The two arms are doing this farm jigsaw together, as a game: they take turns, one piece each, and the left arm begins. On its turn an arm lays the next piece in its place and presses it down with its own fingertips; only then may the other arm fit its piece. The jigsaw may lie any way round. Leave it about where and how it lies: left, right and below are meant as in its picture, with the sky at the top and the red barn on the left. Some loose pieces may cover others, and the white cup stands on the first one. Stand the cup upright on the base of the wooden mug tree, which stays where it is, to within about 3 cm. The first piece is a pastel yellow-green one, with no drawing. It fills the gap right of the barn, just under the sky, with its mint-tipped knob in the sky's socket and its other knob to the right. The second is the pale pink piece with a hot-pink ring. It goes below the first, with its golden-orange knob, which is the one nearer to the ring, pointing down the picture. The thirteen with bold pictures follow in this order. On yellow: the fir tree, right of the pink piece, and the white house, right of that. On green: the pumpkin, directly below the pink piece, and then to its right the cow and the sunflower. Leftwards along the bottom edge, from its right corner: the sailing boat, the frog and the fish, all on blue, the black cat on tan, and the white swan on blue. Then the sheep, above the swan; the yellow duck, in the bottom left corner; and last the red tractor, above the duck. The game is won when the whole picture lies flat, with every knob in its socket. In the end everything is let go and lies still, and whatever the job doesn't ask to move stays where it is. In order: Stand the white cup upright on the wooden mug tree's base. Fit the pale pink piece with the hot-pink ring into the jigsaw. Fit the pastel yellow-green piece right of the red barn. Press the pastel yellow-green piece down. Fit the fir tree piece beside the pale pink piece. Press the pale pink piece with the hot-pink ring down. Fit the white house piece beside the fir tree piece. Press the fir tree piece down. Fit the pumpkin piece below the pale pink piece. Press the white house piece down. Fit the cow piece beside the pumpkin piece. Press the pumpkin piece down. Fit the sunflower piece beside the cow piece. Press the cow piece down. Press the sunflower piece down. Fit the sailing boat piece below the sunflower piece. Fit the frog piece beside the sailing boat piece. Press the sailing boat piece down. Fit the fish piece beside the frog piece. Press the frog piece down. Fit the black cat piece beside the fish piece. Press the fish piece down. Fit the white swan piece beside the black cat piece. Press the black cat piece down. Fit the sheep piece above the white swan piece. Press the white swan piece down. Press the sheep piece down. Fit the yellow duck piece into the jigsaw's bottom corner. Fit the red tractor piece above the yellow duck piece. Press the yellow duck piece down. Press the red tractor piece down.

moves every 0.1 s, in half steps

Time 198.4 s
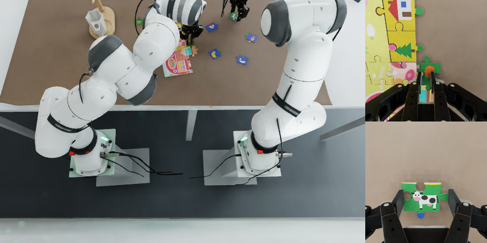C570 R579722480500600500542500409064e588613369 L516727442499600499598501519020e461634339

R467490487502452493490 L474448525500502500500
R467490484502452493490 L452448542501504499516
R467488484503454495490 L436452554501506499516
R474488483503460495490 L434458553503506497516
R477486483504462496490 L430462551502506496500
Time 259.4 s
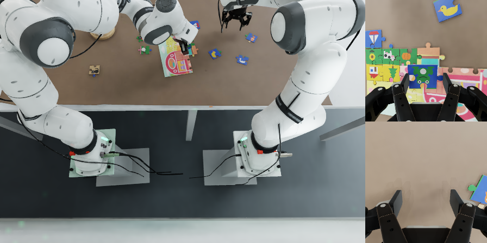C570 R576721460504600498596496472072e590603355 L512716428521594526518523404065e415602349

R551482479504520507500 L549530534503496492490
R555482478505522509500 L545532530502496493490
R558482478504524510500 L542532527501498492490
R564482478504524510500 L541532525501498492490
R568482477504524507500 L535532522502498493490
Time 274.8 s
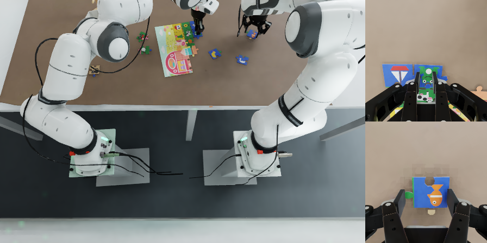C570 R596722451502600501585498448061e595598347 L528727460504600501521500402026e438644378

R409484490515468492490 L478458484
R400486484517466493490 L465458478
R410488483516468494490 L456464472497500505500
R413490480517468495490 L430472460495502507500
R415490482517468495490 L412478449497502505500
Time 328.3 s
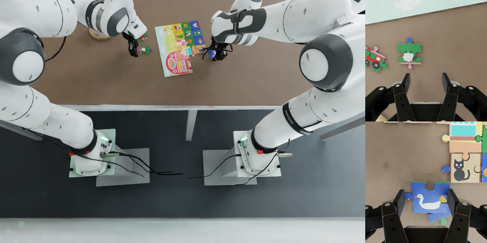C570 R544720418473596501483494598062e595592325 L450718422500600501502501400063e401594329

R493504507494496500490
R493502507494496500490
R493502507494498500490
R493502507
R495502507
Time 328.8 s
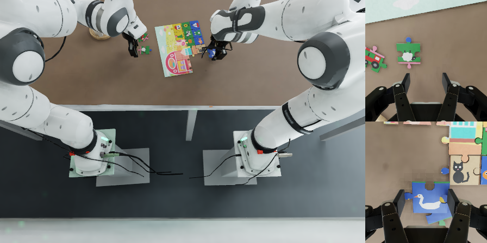C570 R543720419473596499482496598062e594592326 L450718422500600501502501400063e401594329

R497502503
L503502503
L503502503
L503500503
R502498496 L503500503
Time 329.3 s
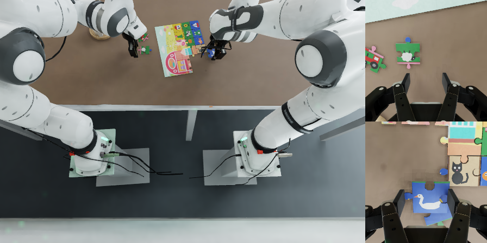C570 R543721419473596498481497598062e593592327 L450719422500600500502500400063e402594330

R502498496 L501498504
R502498496 L501498504
R502498496
R502498496
R502498496
R502498496
R502498496
R496498496500500497490 L508502509
R492500497501500492490 L517502519
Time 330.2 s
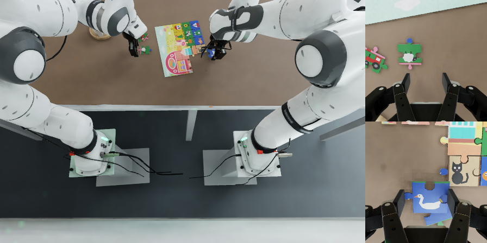C570 R543721419473596498482497598062e593592327 L450718423500600501502501400063e402594331

R480502496501500483490 L534508539
R472504495502500475490 L545514551
R473504500501500477490 L540516545
R469506504503500476490 L533530537
R472510511502500475490 L525536528
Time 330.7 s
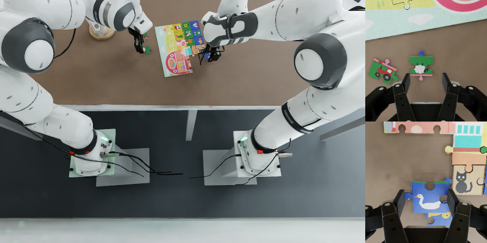C570 R538721417484599499482498598062e592592327 L456721429502600499502499400063e405597339

R477514513502500475490 L516534521
R474518515500498476490 L512530516
R475522517501498477490 L508526515
R481520517501498480490 L505518512505500503500
R485522519502500485490 L504512510507500502500
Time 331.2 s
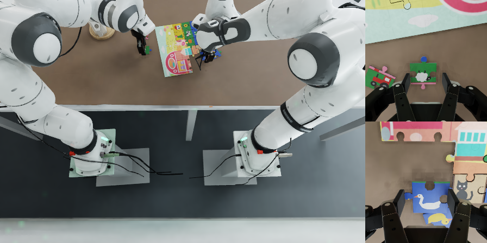C570 R534722416494600499482500598062e588593330 L458726430501600497502497400063e407599344

R489524518502500487490 L504506510507500502500
R493524517501500489490 L504502510507500502500
R495520515502498490490 L504502510507500502500
R495516515502498493490 L504502510507500502500
R495512515502498493490 L504504510507500502500
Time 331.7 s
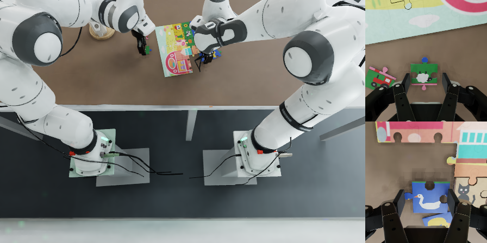C570 R534724416497600499482501598062e587594332 L458727431500600498501498400063e407599345

R495510515503500495490 L502504506507500502500
R493510517503500495490 L501506504
R495512515503498495490 L499506501
R495512515503498495490 L497506500
R495512512 L497506500
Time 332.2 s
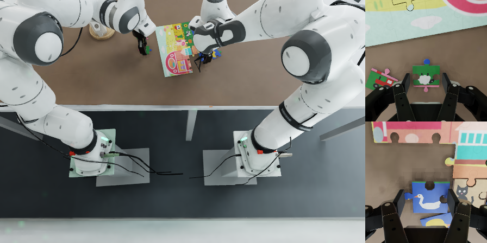C570 R533725417498600499481501598062e586594333 L459727432500600499501499400063e407599345

R498510510 L497504500
R498508510 L497504500
R499506508 L497504500
R499506508 L497504500
R499506508 L497504497
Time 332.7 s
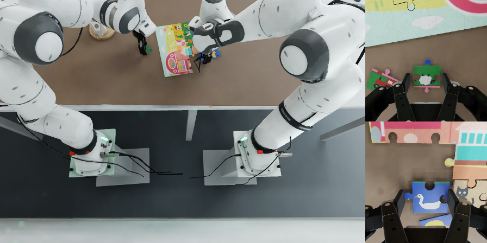C570 R533726417499600499481501598062e585594333 L459728432500600500501500400063e407599345

R499506508 L497502497
R498506507 L496502496
R500506506 L497500497
R500504503 L496498498
L496498498
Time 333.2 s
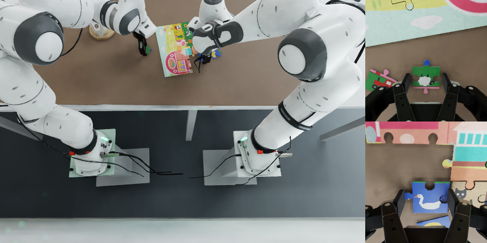C570 R533727418500600500481500598062e584595334 L459728432500600500501500400063e407599345

L497496500
L499496499
L499496499
L499496499
L499496499
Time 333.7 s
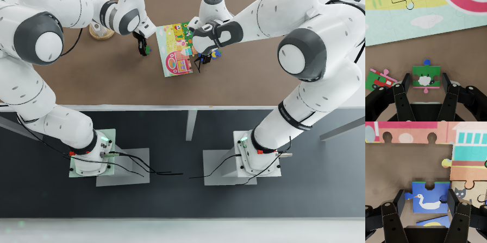C570 R533727418500600500481500598062e584595334 L458728432500600500502500400063e407599345

L499496499
L499496499
L499496499
L499496499
L499496499
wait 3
R501500499500500500514 L499500499499500501480
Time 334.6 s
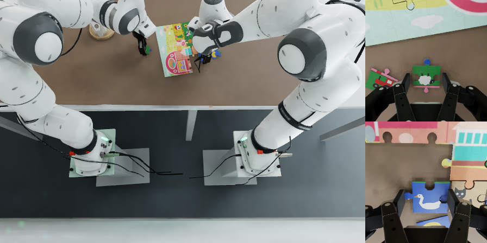C570 R533727418500600500481500598062e584595334 L458728432500600501502501400062e407599345

R501500499500500500509 L499500499499500501480
R501500499500500500509 L499500499497500500480
L499500499497500500492
L499500499497500500492
L500500497497500500492
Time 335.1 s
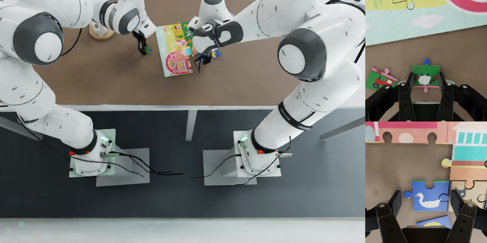C570 R533727418500600500481500598071e584595334 L458728432500600501502501400050e407599345

hold
hold
hold
hold
hold
hold
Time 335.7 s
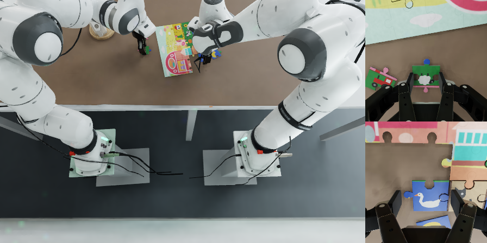C570 R533727418500600500481500598071e584595334 L458728431499600500502500400050e407599345

hold
L504502502
R501488499 L504502502
R501478499 L503502503
R501472507 L503498503
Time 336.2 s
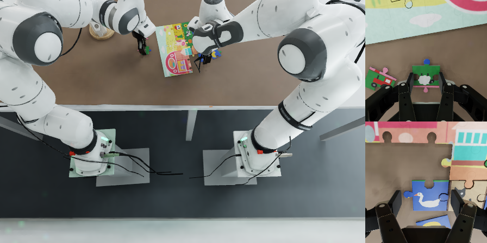C570 R533727419499600500481499598071e585595334 L458728431500600500502500400050e407599345

R502468514 L503494503
R503474513497500500460 L503484503
R502482509497500500460 L503474503
R501492504497500500460 L503466503
R499498501497498500471 L501460501
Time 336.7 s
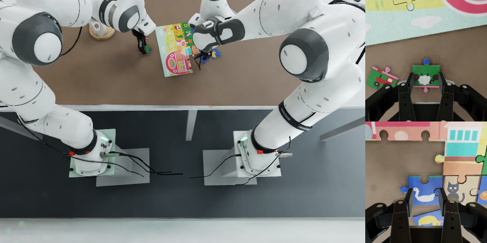C570 R534724420499600501482499598039e585594334 L458726432500600499502499400050e407599345

R499502501497498500487 L500468500
R499506501497498500495 L499476499
R499510501 L499486499
R499512501 L499492499
R499516501 L499496499
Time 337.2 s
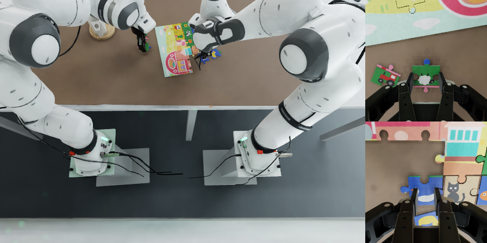C570 R534724420499600501482499598026e585594334 L458723432500600499502499400050e406598343

R499518501 L499496499
R499520501 L499496499
R497520503 L499496499
R497518500 L499496499
R500516497
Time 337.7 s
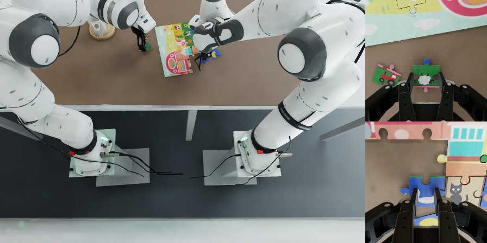C570 R534726420500600500482500598026e585595335 L459722432500600499502499400050e406598342

R500516494
R503514492 L497502497
R504516489 L497502497
R507516486 L497502497
R507516486
R507516486
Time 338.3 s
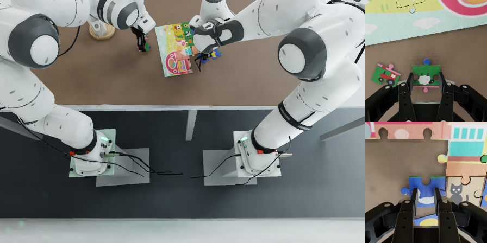C570 R534726420500600501482499598026e585595334 L458722432500600499502499400050e406598342

R507516486
R507516486
R507516486
R507516486
R507516486
R507516486
R507516486
R507516486
R507516486
R507516486
R507516486
R502502493 L510494499501498499490
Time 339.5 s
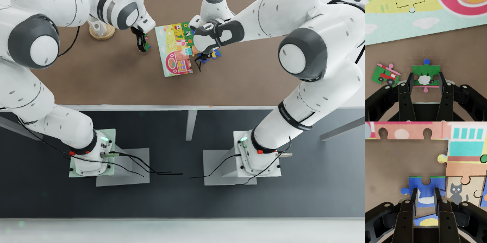C570 R534726420499600501482499598026e585595334 L458722431500600499502499400050e406598342

R499486499 L520488496
R497472503 L546486489506496495490
R494460505 L570486483509492492490
R505456503 L589490477510490491490
R518456503497494500500 L598494472510488491490
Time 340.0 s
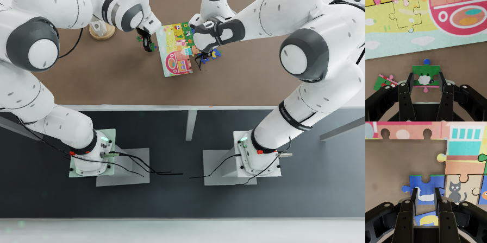C570 R535724420499600500482500598026e586594333 L468720429504600503503503400050e407597340

R527462500500494500500 L595498472510488491490
R544468496500490500519 L595500475510488491490
R560476490500488500519 L594502476510488491490
R572480485497486500518 L595504478510488491490
R586480480499486501506 L595506480510488491490
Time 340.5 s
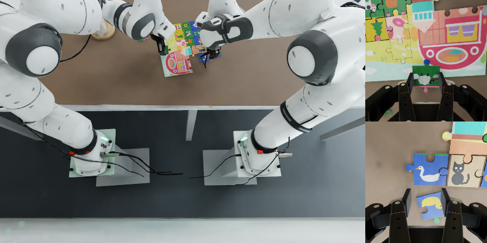C570 R543722420500600500478500597044e590593330 L485718423511599509510508401050e409597339

R593480479499484501500 L595510483509488492490
R595478478500484500500 L591514489510490494490
R596478476501484501519 L587518493510490494490
R596480476501484501519 L585520497509492495490
R592480477500482503518 L581520498509492495490
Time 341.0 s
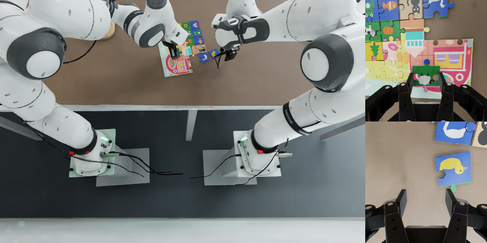C570 R559721417501600499470501596057e595592324 L498717418515598515515512402050e412598338

R593482479500482503506 L576520502507492496490
R593482479500482503500 L575518506506494495490
R579482481501486501500 L566518508504494496490
R572482482501486501500 L556520512504496496490
R562482483503488503500 L546522513504496499490
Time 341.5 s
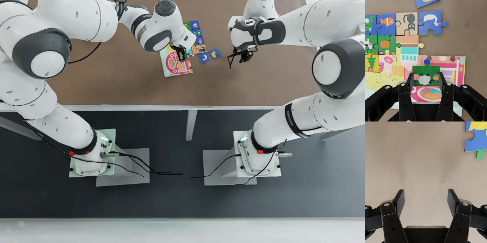C570 R577720414501600499462501592063e601591317 L507718415517597518518515403050e415599340

R555482486501488504500 L542522514
R539482490501490504500 L536520514
R533482492500492503500 L530518516
R529484493501492501500 L526518517
R527484492501492501500 L524516519
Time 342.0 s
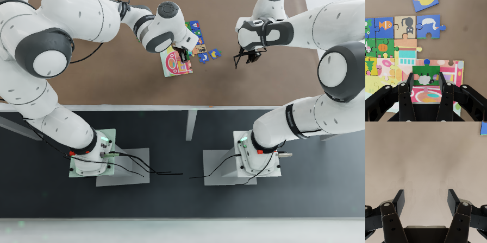C570 R584720413500600500458501591063e604591314 L509718415517597519519515403050e416600341

R527486492500494503500 L524516519
R525484492500494503500 L524516519
R523484493500494503500 L522516516
R523484493500494503500 L515514511
R523484493500494503500 L508508506
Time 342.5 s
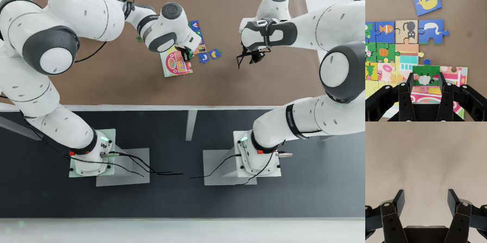C570 R588720413500600499456501590063e605591313 L512721417517597520520516403050e418601344

R517484493
R512482495 L497494500
R506482495 L496492498
R504484496 L495494497
R504484496 L493494495
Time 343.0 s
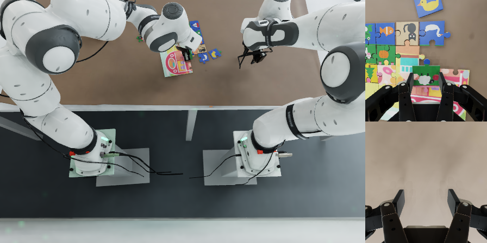C570 R589720412500600500456500590063e605591313 L513721417517597520520516403050e419602345

R504484496 L493494495
R504484496 L493494495
R503488497 L493494495
R499494499 L493494495
R497500500 L493496495
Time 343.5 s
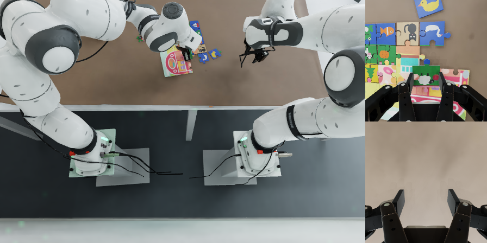C570 R590718412499600500455500589063e606591310 L513721417517596520520516403050e419602345

R497504500 L493498495
R497506500 L493500495
R497504500 L493502495
R497504503 L495502497
R497502503
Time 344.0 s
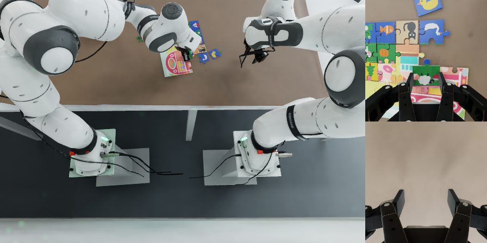C570 R590718411499600499454500589063e606591310 L512721417517597520520517403050e418601344

R498502504
R500502503
R500502503
R501502504
R500502503 L507500502496500501490
R500502503 L513502502493500504490
R500502503 L524504503488500511490
R500502503 L538506504479500516490
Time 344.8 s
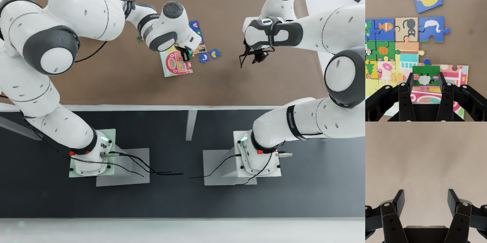C570 R590718411499600499454500589063e606591310 L511720417513597518519516403050e419602344

R500502503 L555512505475500517490
R500502503 L569520506471500518490
R500502503 L565528507475502511490
R500502503 L563536508477502510490
L558536505477502507490
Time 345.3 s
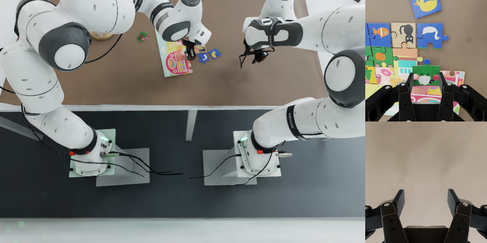C570 R590718411499600499454500589063e606591310 L516720417503599510519509402050e423606349

L547530501480502504490
L543530500483502502490
L537530499486502502490
L531530496487502501490
L529526496487502501490
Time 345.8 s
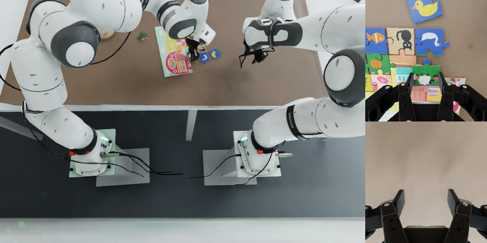C570 R590718412499600499454500589063e606591311 L519723418499600505519505402050e427610354

L526522496489502499490
L524520497490502498490
L524518497490502498490
L523518496490502498490
L523518496490502498490
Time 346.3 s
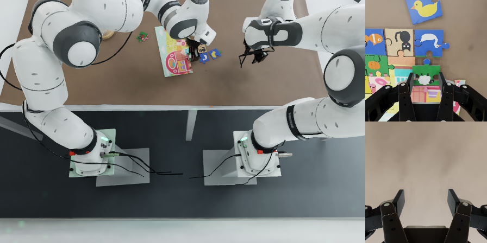C570 R590718412499600500454500589063e606591311 L519724418499600504519504402049e428611355

L521518497490504498490
L518514500493504498490
L511508501
L506502500
L499498499
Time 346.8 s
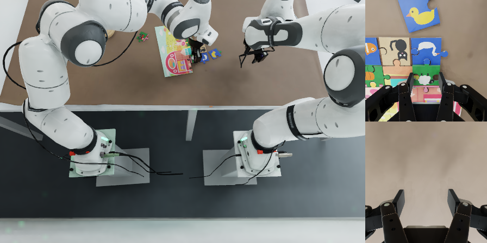C570 R590718412499600500454500589063e606591311 L523727418500600499518499402049e430614358

L496496498
L493498498
L493500498
L493500498
L493502498
L493502498
L493502498
L493502498
L493502498
L493502498
L493502498
L493500498
L494500500
L496498501
L496498501
L496498501
L497498500
L496498498
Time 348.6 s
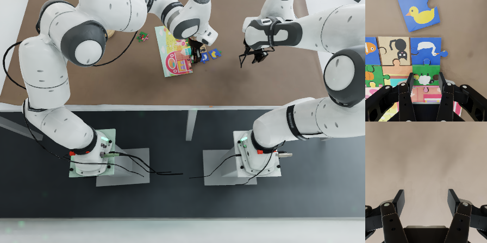C570 R590718412499600500454500589063e606591311 L522727418500600499518499402049e430614358

hold
hold
hold
L503496500
L504498502
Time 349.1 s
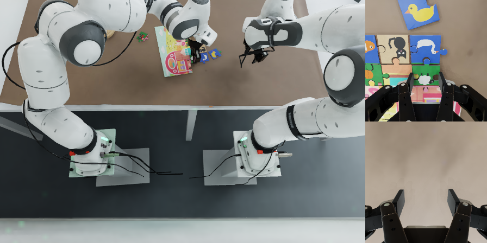C570 R590718412499600499454500589063e606591311 L522727417500600499518499402049e430614357

L504498502
hold
L503500500500500500514
L501500501500500500509
L501500501500500500510
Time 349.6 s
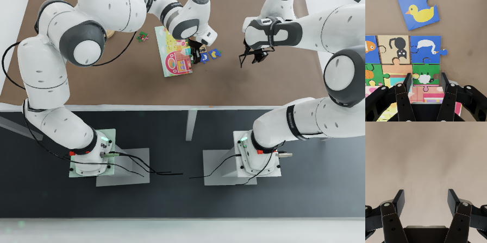C570 R590718412499600499454500589063e606591311 L522727417500600500518500402059e430613357

hold
hold
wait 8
L501488501
L501478501
L501476501
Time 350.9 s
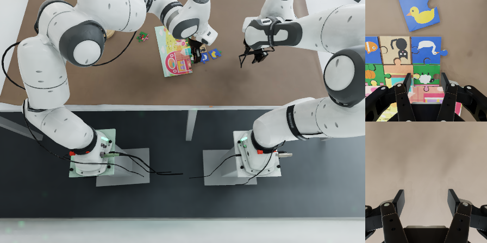C570 R590718412499600499454500589063e606591311 L522726418500600500518500402059e430613357

L500478500
L497488497500500503467
L496496496497500503467
L495502494497500503468
L495506494497500503485
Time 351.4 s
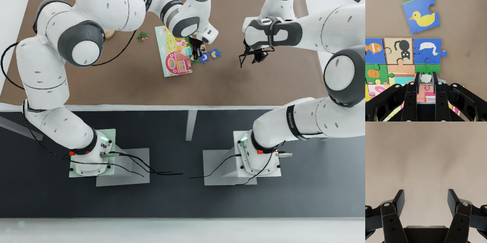C570 R590718412499600499454500589063e606591311 L523724418501600501518501402026e429613356

L495510494
L495512494
L495516494
L495520494
L495522494
L496524496
L497524497
L499526499
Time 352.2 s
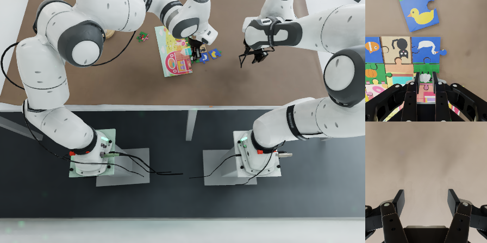C570 R590718412499600499454500589063e606591311 L522725418500600501518500402026e429613356

L497526500
L496524498
L495524497
L495522497
L493522498
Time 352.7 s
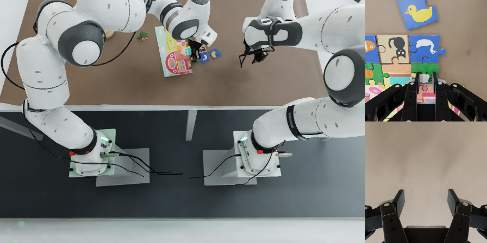C570 R590718412499600499454500589063e606591311 L522727417500600500517500402026e430613357

L492518497
L493516498
L493516498
L493516498
L493516498
L493516498
L493516498
L493516498
L493516498
L493516498
L493516498
L493516498
L493516498
L493516498
L497502503
L501486504
L502474506
L504460507
